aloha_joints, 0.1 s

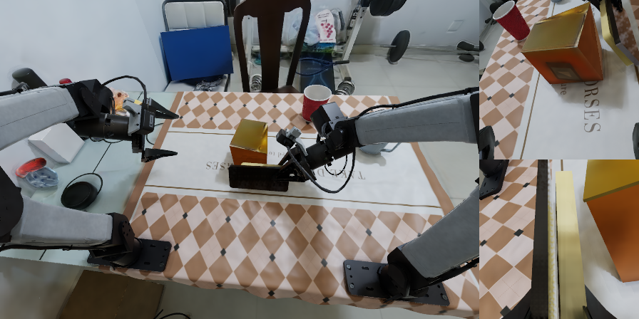R joints 25 99 50 -26 -58 -43, 218 -49 74, -24 83 -51, 91 0 -42, 24. L joints 15 77 51 -56 64 107, 258 224 171, 29 -85 -44, -91 -11 -39, 97. Camera -79 -3 552, 58 10 -81, 11 -99 -5
[0.269, 1.343, 0.890, -0.985, 1.110, 1.874, 0.99, 0.445, 1.721, 0.867, -0.451, -1.020, -0.750, 0.24]

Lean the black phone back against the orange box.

[0.316, 1.410, 0.927, -1.168, 1.143, 1.984, 1.00, 0.444, 1.713, 0.861, -0.457, -1.024, -0.753, 0.08]
